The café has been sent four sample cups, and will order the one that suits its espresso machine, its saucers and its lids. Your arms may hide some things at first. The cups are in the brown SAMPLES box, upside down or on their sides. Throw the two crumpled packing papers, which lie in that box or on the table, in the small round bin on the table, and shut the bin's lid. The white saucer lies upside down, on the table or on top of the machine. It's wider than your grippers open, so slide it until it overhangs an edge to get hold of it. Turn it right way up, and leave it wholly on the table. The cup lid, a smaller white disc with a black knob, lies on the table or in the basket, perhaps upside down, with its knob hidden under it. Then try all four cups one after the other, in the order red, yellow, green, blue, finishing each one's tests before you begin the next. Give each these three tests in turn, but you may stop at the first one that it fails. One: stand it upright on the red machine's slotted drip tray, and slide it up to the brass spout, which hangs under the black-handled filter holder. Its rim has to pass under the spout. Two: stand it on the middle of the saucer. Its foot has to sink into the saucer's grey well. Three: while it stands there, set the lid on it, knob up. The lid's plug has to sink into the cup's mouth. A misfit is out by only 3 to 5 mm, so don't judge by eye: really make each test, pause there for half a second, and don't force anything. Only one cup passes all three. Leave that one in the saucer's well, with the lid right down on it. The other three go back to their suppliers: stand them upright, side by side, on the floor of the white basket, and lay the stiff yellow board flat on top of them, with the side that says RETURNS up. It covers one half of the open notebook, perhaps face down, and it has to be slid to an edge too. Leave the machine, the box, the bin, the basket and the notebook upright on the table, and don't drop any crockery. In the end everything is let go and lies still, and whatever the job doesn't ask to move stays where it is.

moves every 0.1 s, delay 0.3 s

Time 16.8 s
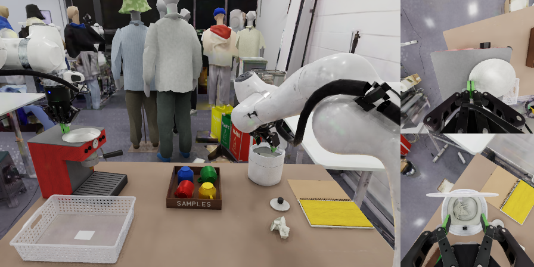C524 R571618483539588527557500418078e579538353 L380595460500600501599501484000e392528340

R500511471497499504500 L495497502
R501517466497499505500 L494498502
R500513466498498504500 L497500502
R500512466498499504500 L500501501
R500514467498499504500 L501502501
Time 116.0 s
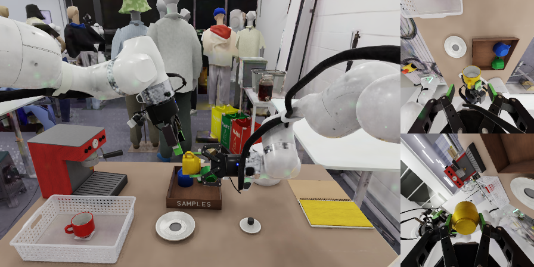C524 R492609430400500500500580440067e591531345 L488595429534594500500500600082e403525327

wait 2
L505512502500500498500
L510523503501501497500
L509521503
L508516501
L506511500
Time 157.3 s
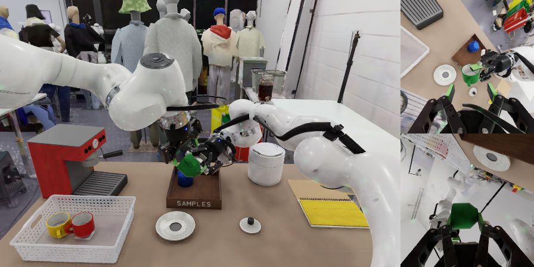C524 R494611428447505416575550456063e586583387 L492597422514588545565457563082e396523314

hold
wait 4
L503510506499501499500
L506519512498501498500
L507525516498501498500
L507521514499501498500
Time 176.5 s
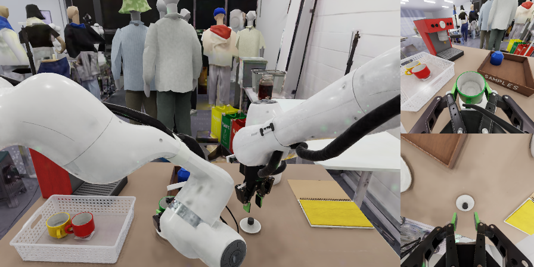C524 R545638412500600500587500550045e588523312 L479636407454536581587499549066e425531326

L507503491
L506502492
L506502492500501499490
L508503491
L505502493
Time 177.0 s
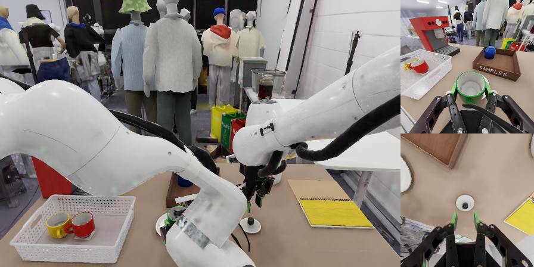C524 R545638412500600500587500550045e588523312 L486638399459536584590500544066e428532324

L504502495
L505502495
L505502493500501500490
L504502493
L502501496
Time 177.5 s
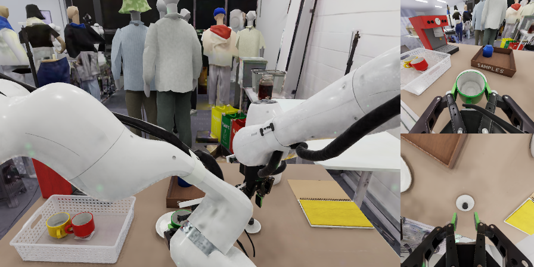C524 R545638412500600500587500550045e588523312 L489639396460536584590499543066e430533324

hold
hold
hold
hold
L493503512
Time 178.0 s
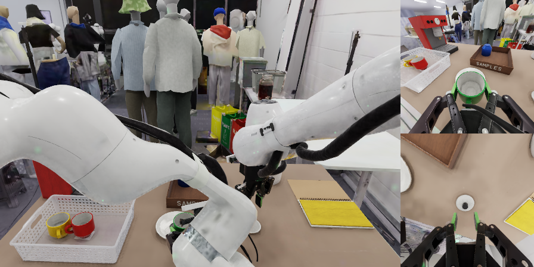C524 R545638412500600500587500550045e588523312 L491640394461536585591499542066e430533324

L488505525
L484507533
L487506529
L491503520
L493501516
L494504513
L495505510
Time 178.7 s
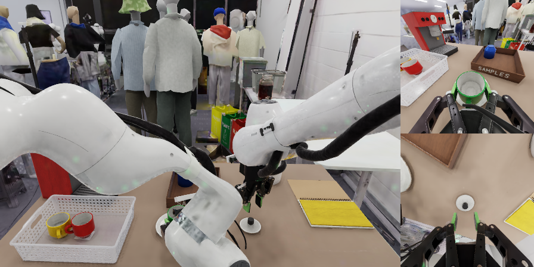C524 R545638412500600500587500550045e588523312 L485642406460536584590499543066e429533327

L497506507
L498505506
L499506504
L500507503
L500508501
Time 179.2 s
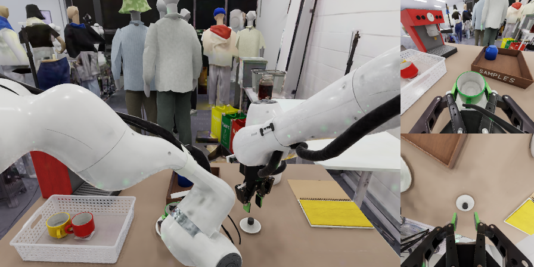C524 R545638412500600500587500550045e588523312 L482644411460536584590499543066e429534329

L500507501
L501503501500500501514
L501500501500500501514
L501499501501500500514
L500500500500501500508
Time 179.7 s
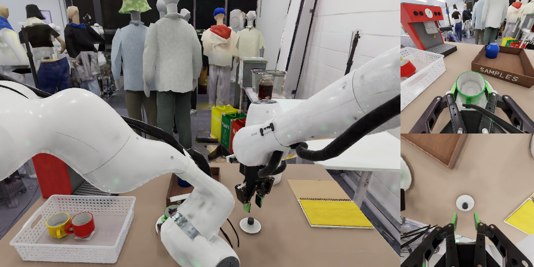C524 R545638412500600500587500550045e588523312 L481647412460536584590499543066e431535330

hold
hold
hold
hold
hold
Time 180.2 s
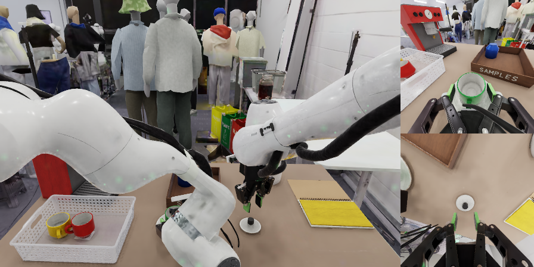C524 R545638412500600500587500550045e588523312 L482647412460535585591500542080e431535331

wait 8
L504488493
L507476485
L508469480492503498500
L507473481486505496500
R500502500 L503481488482506494500
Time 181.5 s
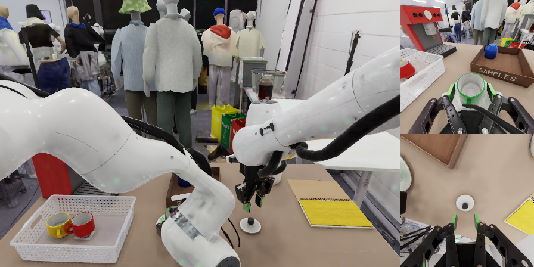C524 R545638412500600500587500550045e588523312 L483645411461536585591499542080e429534329

R500504500 L503485490482506494500
R500506500 L505490488482507494500
R500507500 L504488489482507495500
R500506500 L498487491483504494500
R500506500 L494488491483501493500
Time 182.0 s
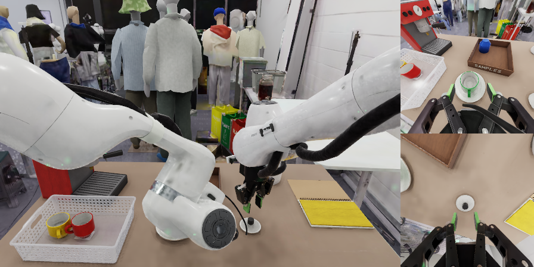C524 R545639412500600500587500550045e588523313 L487633403474559576595501532080e412526319

R500506500 L483491497486494492500
R500506500 L474493501489488492500
R500507500 L470496503491485493500
R500507500 L471495502491485493500
R500507500 L470494502491485493500
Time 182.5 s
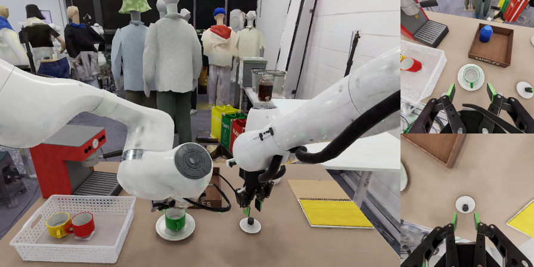C524 R545642412500600500586500550045e588523314 L483627400483580557594496534080e399523312

R500507500 L470494503491485492500
R500507500 L470495503491485492500
R500508500 L470494503491485493500
R500507500 L471494503491485493500
R500507500 L472494503492485492500
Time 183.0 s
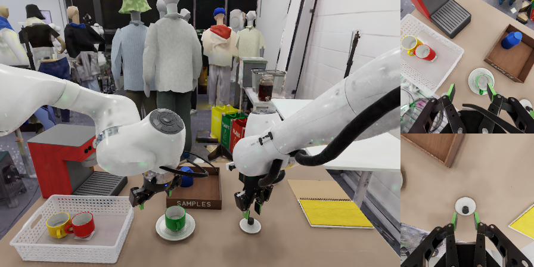C524 R545645412500600500586500550045e588523316 L469624402481589541581491557080e391523309

R500506500 L471494503492485492500
R500506500 L470494502491486493500
R500506500 L471494503491485493500
R500506500 L474494504492486493500
R500504500 L484496502495492495500
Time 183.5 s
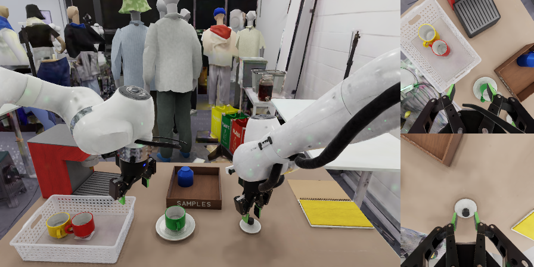C524 R545648411500600500586500550045e588523318 L452621404486597521558491581080e384523305

R500503501 L488496500496494496500
R501502501 L488497500496492496500
R501503500 L484497502495492496500
R500503500 L488496502496494497500
L495497500497497499500
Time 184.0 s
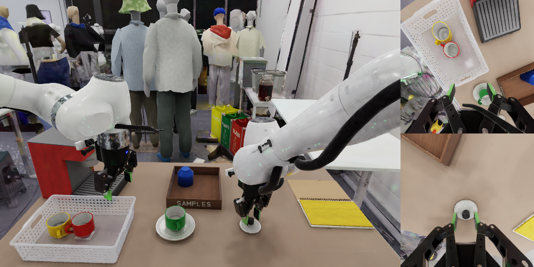C524 R545650411500600500586500550045e588523320 L441619406493599509540495592080e381524303

R500501501 L496498500498497499500
R500502501 L495499501498497498500
R500502501 L493499502498497498500
R500503500 L493498501498497498500
R500502500 L494497500497496498500
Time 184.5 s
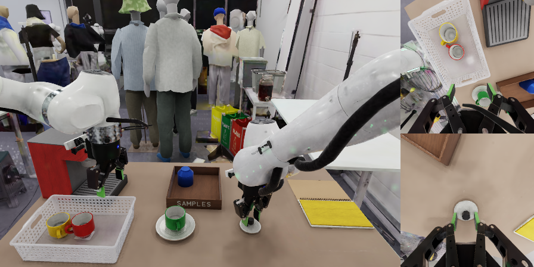C524 R545651411500600500586500550045e588523320 L436618406497600503531498595080e380524303

L496497500498497499500
R500501500500500500460 L499498500
R500501500500500500460
R500501500500500500460
R500500500500500500467
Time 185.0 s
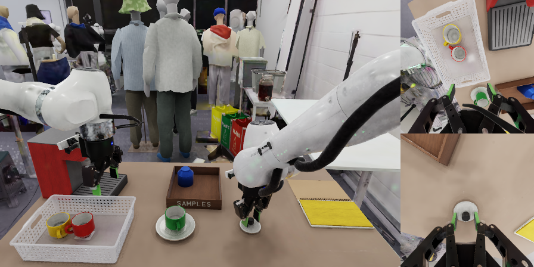C524 R545652411500600500587500550044e588523321 L433617407500600500526500597080e379524303

R500500500500500500477
R500500500500500500479
R500500500500500500479
R501500500500500500479
hold
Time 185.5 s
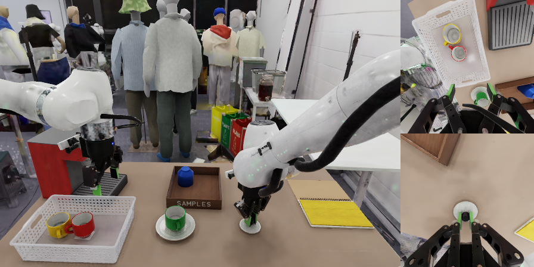C524 R545652411500600500587500550021e588523320 L433617407500600500526500597080e379524303

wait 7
R500485500
R500471500
R490453498501501501490
R481449496
R470468494501500501490
R466486495501500501490
R463499496502500502490
R477498498
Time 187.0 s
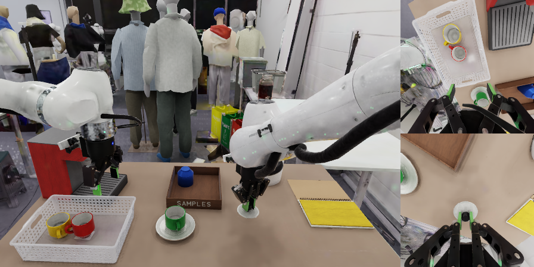C524 R540635411499600502587499550021e588523311 L433617407500600500526500597080e380524303

R478495498502500501490
R471497497502500501490
R459498495503500502490
R474499497
R478499499502501501490
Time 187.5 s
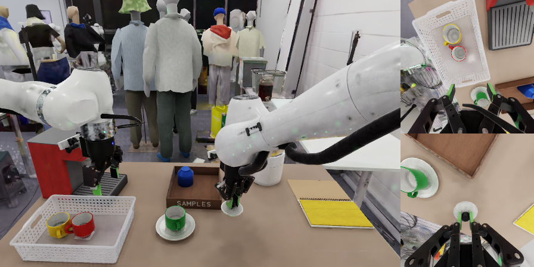C524 R526633409497600505586500550021e586523311 L433617407500600500526500597080e380524303

R472498498
R459498495503500501490
R474499498
R478498500502501501490
R474498498501501502490
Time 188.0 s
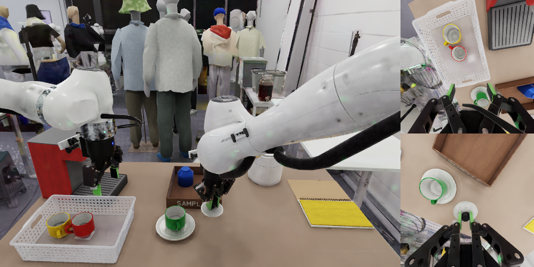C524 R510632406495599509587500550021e585523315 L433617407500600500526500597080e380524303

R467498496502500502490
R475499497
R487499500
R488499500501500500490
R489499499
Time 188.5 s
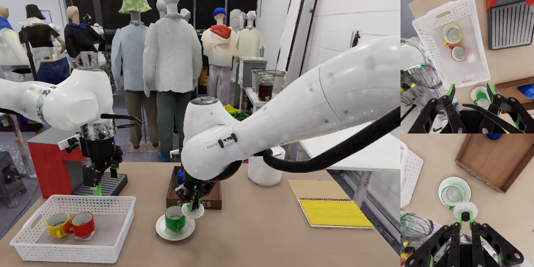C524 R497632405493599512587500550021e583524321 L433617407500600500526500597080e380524303

R487499498501500501490
R489499499
R492499501
R491499500
R491499499501501500490
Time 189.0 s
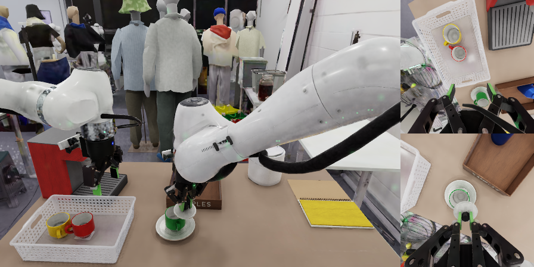C524 R491631404492599514586500550021e582525324 L433617407500600500526500597080e380524303

R491499499
R494499499
R496499501
hold
hold
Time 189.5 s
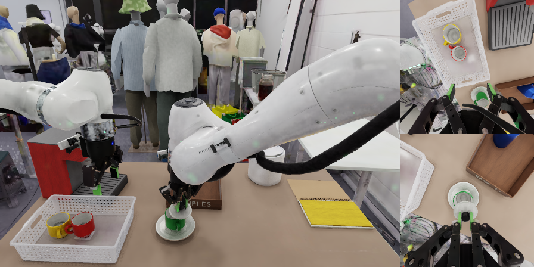C524 R488631404492599515587500550021e581525325 L433617407500600500526500597080e380524303

hold
hold
R495502506
R491505510
R490506512
R493506510
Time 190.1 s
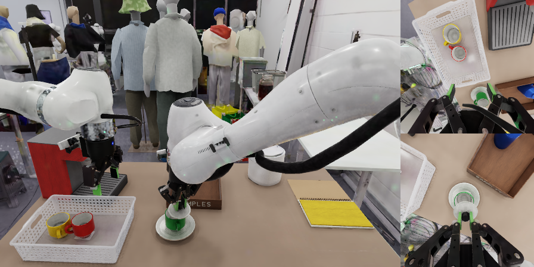C524 R487631404492599515587500550021e581526327 L433617407500600500526500597080e380524303

R495504506
R496504504500501501490
R498506502
R500506500
R502504496
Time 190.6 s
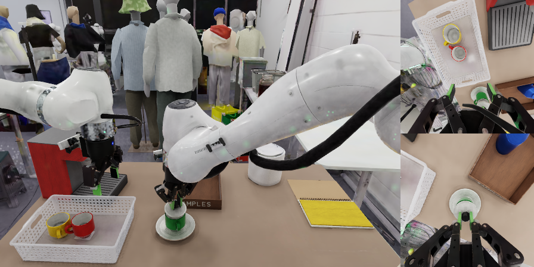C524 R483634408492599515587500549021e579528333 L433617407500600500526500597080e380524303

R502501495
R502499497500500500519
R501500498500500500519
R500500500500500500519
R500500500500500500511
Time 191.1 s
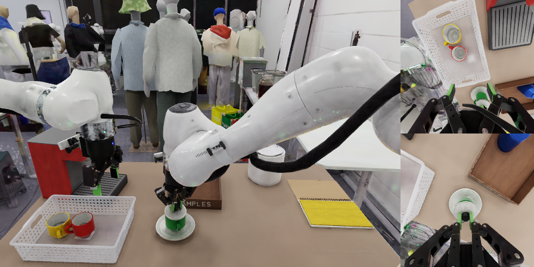C524 R484636408491599515587500549021e579528334 L433617407500600500526500597080e380524303

hold
hold
hold
hold
hold
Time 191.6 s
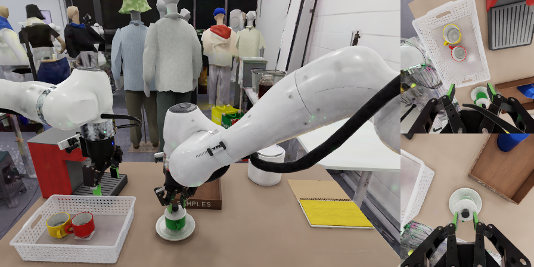C524 R484636408491599515587500549040e579528333 L433617407500600500526500597080e380524303

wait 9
R500486501
R500471502
R502470514500497500537
R504481526500494500537
R504495534499493500534
R502499535499493500525
R501498532500493500516
R502501535500493500508
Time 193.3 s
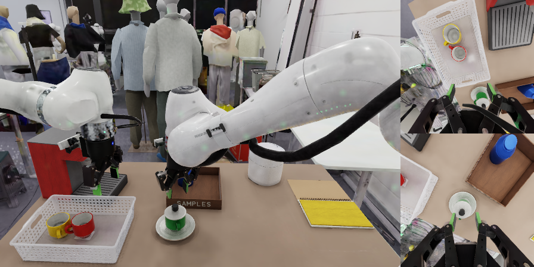C524 R484626413491598515585500552052e580527332 L433617407500600500526500597080e380524303

R503503524499496500500
R501502523499496500500
R502499526501493500500
R503500537501493500500
R502503525499496500500
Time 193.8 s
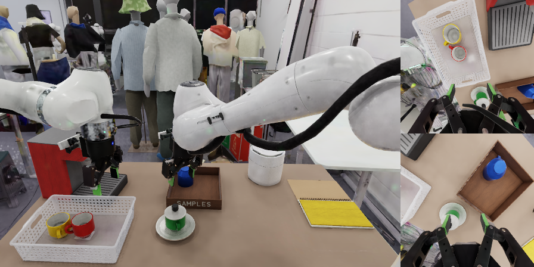C524 R486627431489599513578501562077e580533345 L433617407500600500526500597080e380524303

R500502523499495500500
R501499526500493499500
R504500538500493500500
R502503526500496500500
R500501523500496500500
